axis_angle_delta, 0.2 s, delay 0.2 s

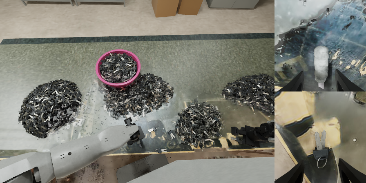R 72 -597 46, -1 -1 -100, 79 -61 0, 50. L 303 -7 43, 1 -9 -100, 6 -99 9, 46. Base. Head -20 63. Camera 179 33 897, 43 -16 -89, -35 -94 0

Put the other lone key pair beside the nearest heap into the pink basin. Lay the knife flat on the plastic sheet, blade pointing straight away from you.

right position: -0.1 -0.6 -0.6; rotation: -0.26 -0.19 -0.95 2.5; gripper: 5.1
left position: 0.2 -0.1 -0.7; rotation: -0.12 0.09 0.99 0.4; gripper: 4.7
